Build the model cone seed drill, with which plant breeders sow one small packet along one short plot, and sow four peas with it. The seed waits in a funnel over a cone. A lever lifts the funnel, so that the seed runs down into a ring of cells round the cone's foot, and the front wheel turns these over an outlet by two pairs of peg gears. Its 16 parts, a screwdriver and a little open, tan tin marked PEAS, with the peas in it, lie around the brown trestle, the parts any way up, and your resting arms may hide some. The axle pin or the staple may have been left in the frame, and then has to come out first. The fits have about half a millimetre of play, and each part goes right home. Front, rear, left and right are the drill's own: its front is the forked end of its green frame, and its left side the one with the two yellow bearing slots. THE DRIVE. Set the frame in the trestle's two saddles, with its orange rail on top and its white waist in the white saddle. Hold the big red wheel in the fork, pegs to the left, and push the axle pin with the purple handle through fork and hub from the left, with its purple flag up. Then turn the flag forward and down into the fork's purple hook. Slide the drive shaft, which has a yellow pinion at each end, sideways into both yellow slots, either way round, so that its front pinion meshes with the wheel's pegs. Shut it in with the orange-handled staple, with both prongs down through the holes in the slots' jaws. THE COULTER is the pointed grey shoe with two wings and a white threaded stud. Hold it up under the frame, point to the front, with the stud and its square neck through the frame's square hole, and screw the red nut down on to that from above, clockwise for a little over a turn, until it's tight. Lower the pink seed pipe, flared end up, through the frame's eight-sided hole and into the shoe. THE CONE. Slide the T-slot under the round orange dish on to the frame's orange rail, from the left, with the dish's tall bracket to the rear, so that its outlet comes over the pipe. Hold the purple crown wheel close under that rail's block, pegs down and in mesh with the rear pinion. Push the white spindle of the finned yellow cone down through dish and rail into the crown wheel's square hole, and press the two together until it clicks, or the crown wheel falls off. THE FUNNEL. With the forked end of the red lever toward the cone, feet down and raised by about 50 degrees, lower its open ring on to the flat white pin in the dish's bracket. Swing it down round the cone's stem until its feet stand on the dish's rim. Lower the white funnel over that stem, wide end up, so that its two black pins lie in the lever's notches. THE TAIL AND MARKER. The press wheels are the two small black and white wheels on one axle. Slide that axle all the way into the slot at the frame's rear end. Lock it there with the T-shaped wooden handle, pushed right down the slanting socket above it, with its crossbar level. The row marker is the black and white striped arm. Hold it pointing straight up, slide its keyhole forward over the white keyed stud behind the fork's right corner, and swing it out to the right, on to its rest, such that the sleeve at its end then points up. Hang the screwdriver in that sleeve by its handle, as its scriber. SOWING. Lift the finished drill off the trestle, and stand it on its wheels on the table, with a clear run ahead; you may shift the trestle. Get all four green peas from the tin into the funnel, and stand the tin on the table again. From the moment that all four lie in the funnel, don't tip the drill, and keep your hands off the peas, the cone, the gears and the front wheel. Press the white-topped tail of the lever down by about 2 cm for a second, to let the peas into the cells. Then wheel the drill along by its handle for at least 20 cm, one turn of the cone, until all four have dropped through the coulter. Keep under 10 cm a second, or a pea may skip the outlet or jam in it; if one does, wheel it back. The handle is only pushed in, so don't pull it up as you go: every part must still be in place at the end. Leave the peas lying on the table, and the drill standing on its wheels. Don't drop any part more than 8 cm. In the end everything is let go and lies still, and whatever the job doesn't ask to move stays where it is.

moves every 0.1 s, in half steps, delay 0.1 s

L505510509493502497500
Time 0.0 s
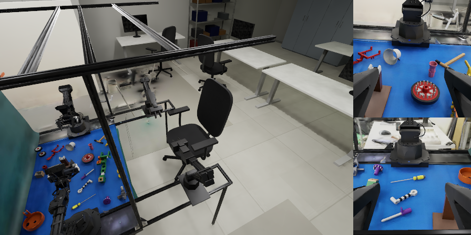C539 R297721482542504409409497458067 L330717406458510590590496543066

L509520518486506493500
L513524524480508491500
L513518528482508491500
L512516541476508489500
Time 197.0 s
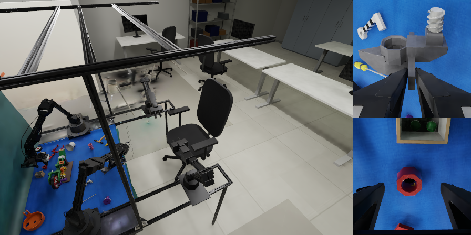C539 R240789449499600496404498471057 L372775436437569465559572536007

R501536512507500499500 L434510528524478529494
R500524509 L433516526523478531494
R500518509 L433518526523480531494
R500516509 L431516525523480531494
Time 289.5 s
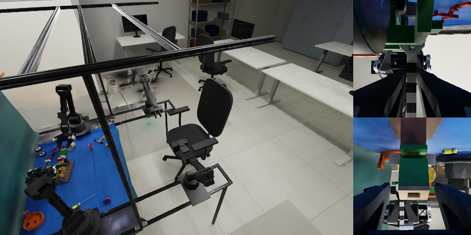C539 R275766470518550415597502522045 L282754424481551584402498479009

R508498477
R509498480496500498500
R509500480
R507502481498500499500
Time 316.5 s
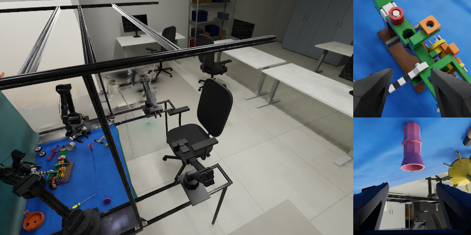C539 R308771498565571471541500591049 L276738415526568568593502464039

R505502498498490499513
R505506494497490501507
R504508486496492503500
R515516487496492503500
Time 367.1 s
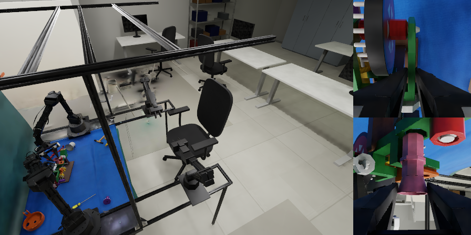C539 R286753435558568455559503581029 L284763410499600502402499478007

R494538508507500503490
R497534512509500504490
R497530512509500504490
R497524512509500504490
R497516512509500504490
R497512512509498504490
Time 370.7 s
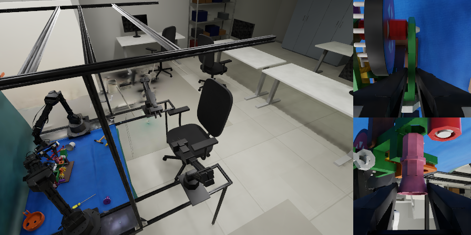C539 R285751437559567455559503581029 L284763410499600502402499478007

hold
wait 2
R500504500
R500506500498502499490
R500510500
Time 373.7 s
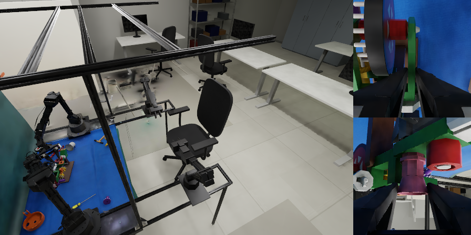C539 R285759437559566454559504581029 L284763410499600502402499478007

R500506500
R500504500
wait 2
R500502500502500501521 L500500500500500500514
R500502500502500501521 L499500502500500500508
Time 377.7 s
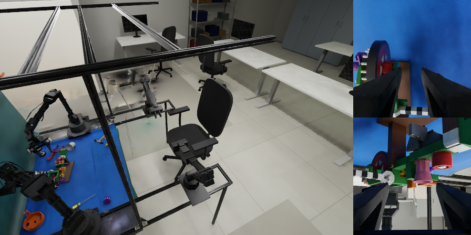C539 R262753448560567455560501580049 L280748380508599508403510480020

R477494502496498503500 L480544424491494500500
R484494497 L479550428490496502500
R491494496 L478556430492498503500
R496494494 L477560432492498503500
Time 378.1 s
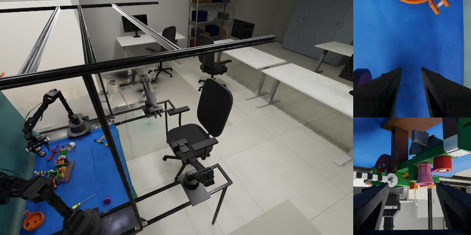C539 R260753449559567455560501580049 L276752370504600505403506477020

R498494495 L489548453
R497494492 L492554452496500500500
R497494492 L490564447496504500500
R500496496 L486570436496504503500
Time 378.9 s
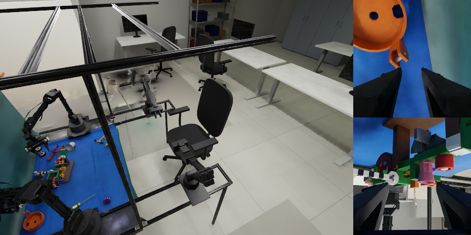C539 R259752448559567454559503581049 L269765352495600503402495480020

L510552469498504495500
L507544470
L510544474496498494500
L512544475497496492500
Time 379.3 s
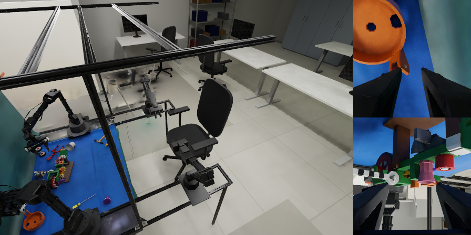C539 R259752448559567454559503581049 L270768351494600503401495484020

L513542477497496492500
L513542477497496492500
L514542480497496492500
L514542480498496490500
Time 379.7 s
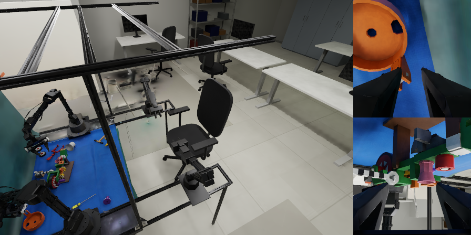C539 R259752448559567454559503581049 L270771350495600503401496484020

L515538483498498490500
L512530484497498492500
L511528485497498492500
L511526485497496492500
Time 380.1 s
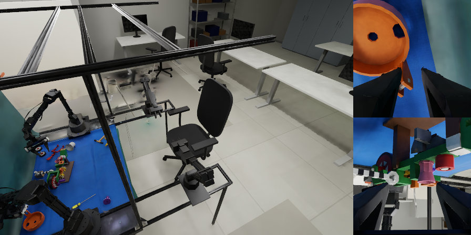C539 R259752448559567454559503581049 L271773349496600503401497484020

L509526485496496494500
L509524486498498495500
L508518488
L507516490
L505512494
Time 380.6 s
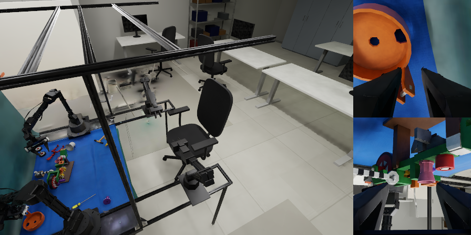C539 R259752448559567454559503581049 L271775348498600502401499483020

L503506495
L502504496
L502502496
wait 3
L496510498
L493518501501498503500
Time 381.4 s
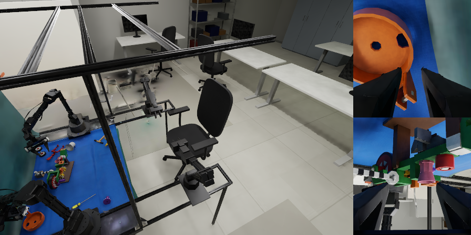C539 R259752448559567454559503581049 L272776348499600502401499483020

L491528500
L492536498
L500500500500500500500
L500500500
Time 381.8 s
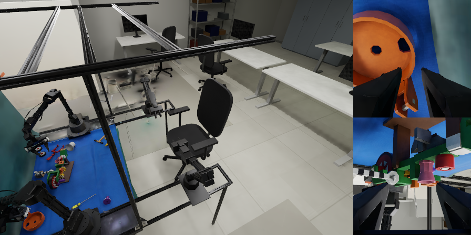C539 R259752448559567454559503581049 L273779347500600502402500481020

L497488505
L498488508
L498490508500502500480
L497488507501502503480
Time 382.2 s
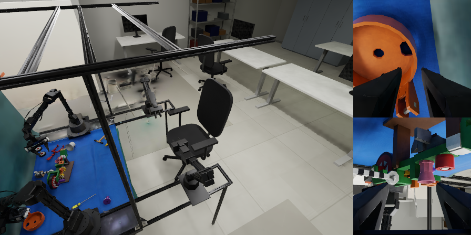C539 R259752448559567454559503581049 L273779346501600502402501481008

L496488509501502503493
L495490511
L495488511
L496490509
L494490508
L494490508
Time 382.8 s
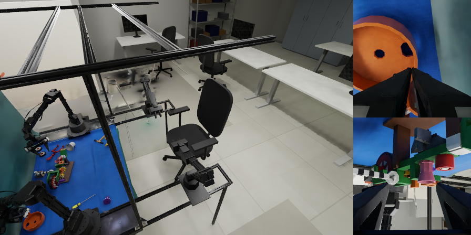C539 R259752448559567454559503581049 L273778346501600502402501480000

L497492507
L497494505
L498498504
hold
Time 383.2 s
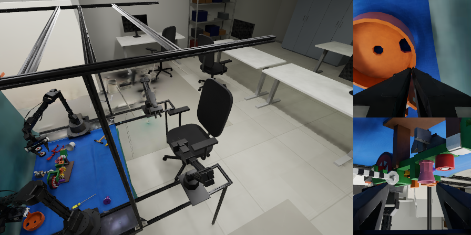C539 R259752448559567454559503581049 L273777346500600502402500481000

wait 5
L500502500500500500522
L500500500500500500522
L500500500500500500515
hold
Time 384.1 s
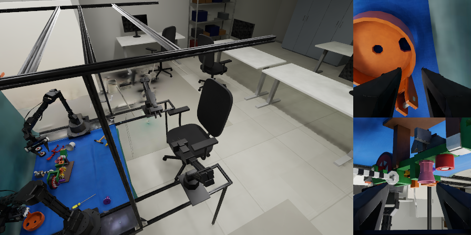C539 R259752448559567454559503581049 L273777347499600502402500481021

hold
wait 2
L505480503499500497500
L511458505501502494500
L509442504
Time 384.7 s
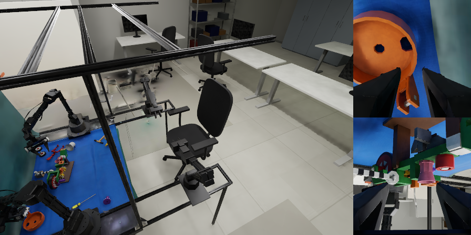C539 R259752448559567454559503581049 L273776347501600502402501481021

L504438502
L493444501500500504500
L487448500501500507500
L488468501
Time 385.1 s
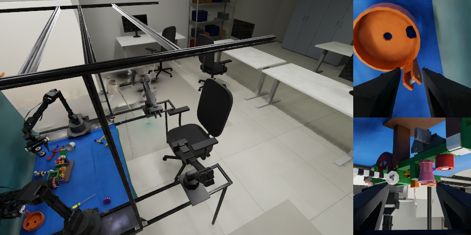C539 R259752448559567454559503581049 L274766347501600503402501481021

L494484499
L498496499
L498496499
L498496499
L498496499
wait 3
L510500507499504506500
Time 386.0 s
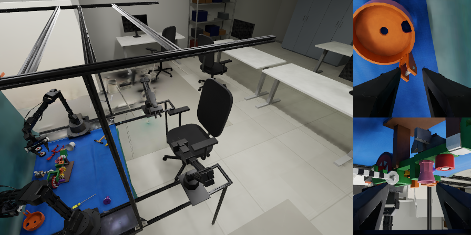C539 R259752448559567454559503581049 L272763348499600503402500481021

L522502515500506513500
L521528508499504506500
L516550499
L511560490497498492500
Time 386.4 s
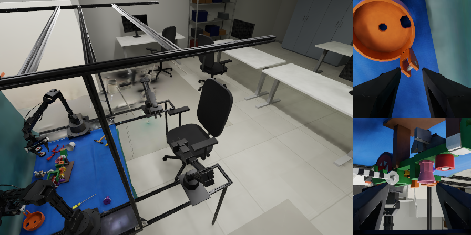C539 R259752448559567454559503581049 L274764349492600504402493483021

L512560488496498489500
L512546488497498492500
L507540490497498492500
L502538492498498490500
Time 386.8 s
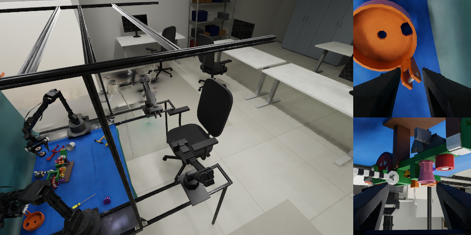C539 R259752448559567454559503581049 L274768349494600503402494483021

L499536493498498490500
L494530495499498493500
L492526494
L490526493
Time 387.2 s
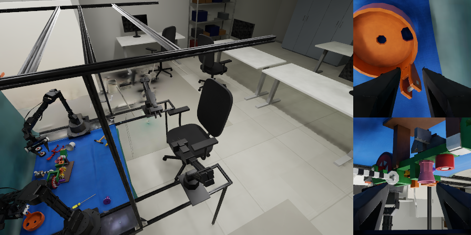C539 R259752448559567454559503581049 L273772348497600502401497483021

L490524493
L494520495
L498516495
L500512496
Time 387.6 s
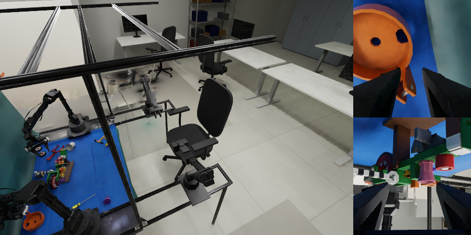C539 R259752448559567454559503581049 L272774348497600502401498483021

L501512494
L501512494
L502508496
L501506498
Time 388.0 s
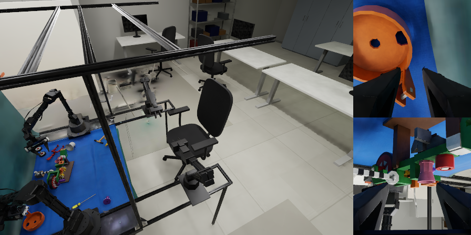C539 R259752448559567454559503581049 L272775348498600502402498483021

hold
hold
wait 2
L496510498
L494518499499500502500
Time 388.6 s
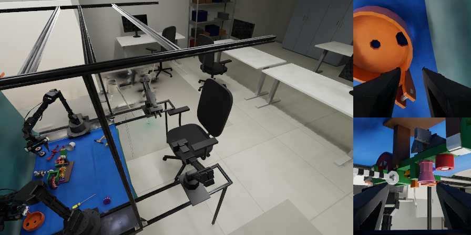C539 R259752448559567454559503581049 L272776348498600502402499483021

L494528499
L493536497
L496540494
L500500500500500500500
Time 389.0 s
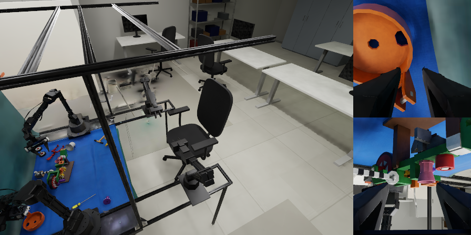C539 R259752448559567454559503581049 L271778349498600502402499483021

L500500500
L500494496
L498494499
L498494499501500503478
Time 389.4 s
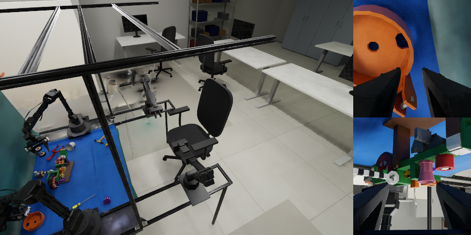C539 R259752448559567454559503581049 L271780349499600502402500483021

L498494499501500503478
L498496499501500503491
L498496499
L498496499
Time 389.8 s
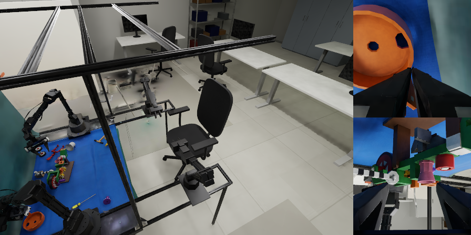C539 R259752448559567454559503581049 L271780349499600502402500483000

L498496499
L498496499
L498496499
L498496499
L498496499
L498496499
L498496499
L498496499
L499496497
L499496497
L499496497
L499496497
L498496499
hold
L499496497499500502522
L499496497499500502522
L499496497499500502515
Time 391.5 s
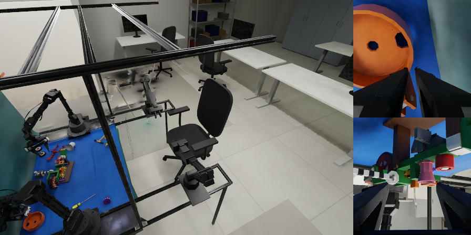C539 R259752448559567454559503581049 L271780349499600502402499483020

hold
hold
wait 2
L505482498499500497500
L512466497501500494500
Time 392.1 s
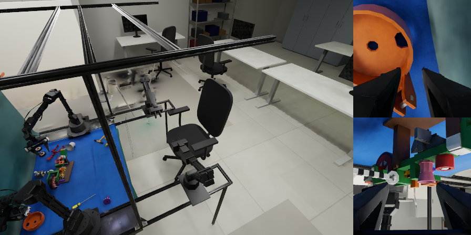C539 R259752448559567454559503581049 L271779349499600502402499483021

L509450500
L505442504
L498444508501502503500
L491448509502502505500
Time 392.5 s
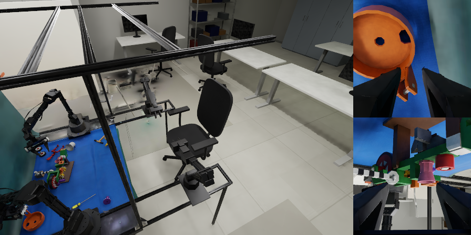C539 R259752448559567454559503581049 L272771347500600502402500482021

L493468510
L496484509
L498494508
L498494508
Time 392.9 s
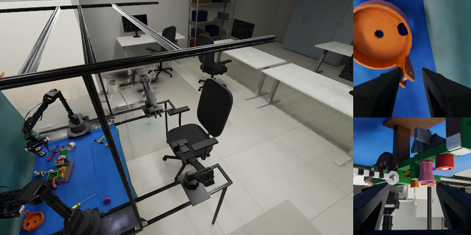C539 R259752448559567454559503581049 L272767348498600503402498482021

L498494508
L498496508
L499498506
L500498504
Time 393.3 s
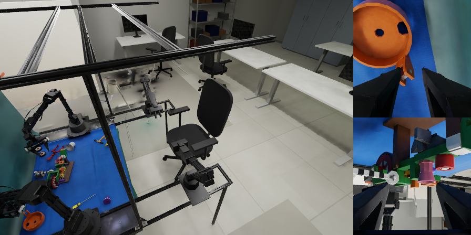C539 R259752448559567454559503581049 L271766348498600503402499482021

L498500504
hold
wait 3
L514498504500502504500
L525496507500504509500
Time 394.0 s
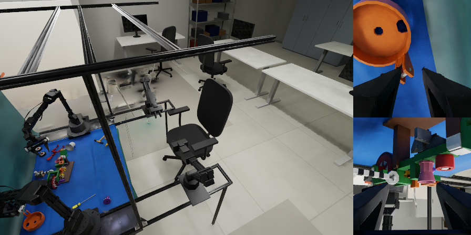C539 R259752448559567454559503581049 L271765349497600503402498483021

L528520502500502504500
L525542494498500495500
L521552488498498490500
L522554486497496488500
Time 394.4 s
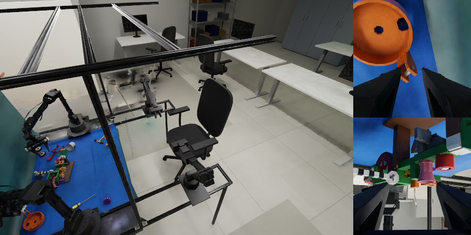C539 R259752448559567454559503581049 L273767349493600503402493484021

L519542489498498490500
L510538489498498490500
L504536491498498490500
L502532492500498491500
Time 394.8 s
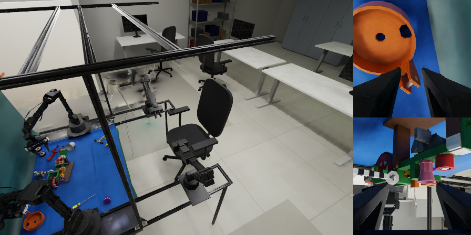C539 R259752448559567454559503581049 L273771348495600502402496483021

L496526494499498493500
L494524495
L493524497
L494522495
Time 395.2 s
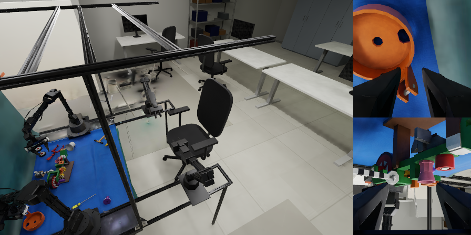C539 R259752448559567454559503581049 L272774348497600502401497483021

L500518496
L503514495
L503512495
L504512495
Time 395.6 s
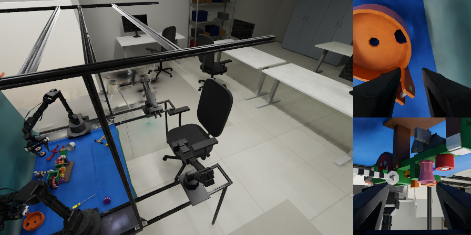C539 R259752448559567454559503581049 L271775348497600502401498483021

L504512495
L503510495
L503508495
L503508495
L503508495
L503508495
L503508495
L503508495
L503508495
L503508495
L503508495
L503508495
L501510494
L502512492
L497522492
L495534491498496499500
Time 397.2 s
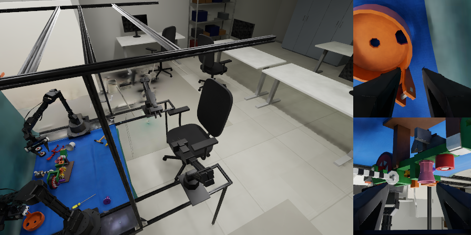C539 R259752448559567454559503581049 L271776349498600502401499483021

L498546490
L500500500500500500500
L500500500
L501486494
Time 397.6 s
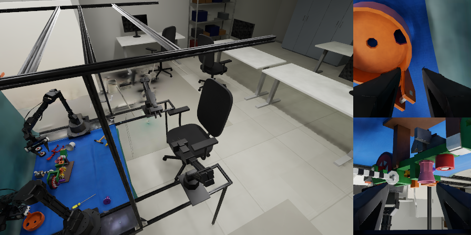C539 R259752448559567454559503581049 L271778350498600503401499484021

L500486496
L500490496499498502479
L497492496501498503479
L500494496501500503491
